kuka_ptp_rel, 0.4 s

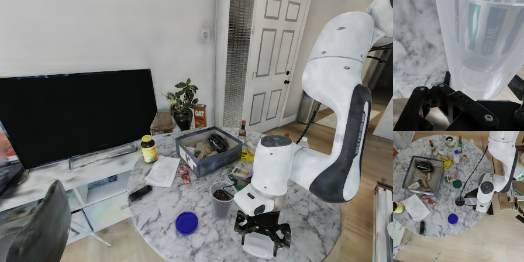R joints -11 33 39 -144 -45 167 -48, 311 304 56, -11 17 -98, -90 -43 3, 85. Camera 238 612 586, 66 -61 -45, -69 -73 -2

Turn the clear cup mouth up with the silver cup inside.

PTP_REL {A1 14.36, A2 -3.01, A3 -5.30, A4 3.73, A5 -5.65, A6 -14.46, A7 14.65}
GRIP(44.8)
